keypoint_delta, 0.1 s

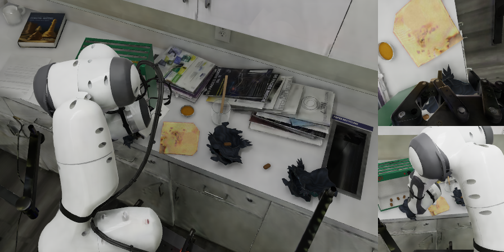R -170 1135 818, 14 97 17, -59 22 -77, 56. Camera 1227, 0 80 60, 100 0 0

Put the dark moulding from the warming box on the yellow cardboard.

R501505514501498508497502501
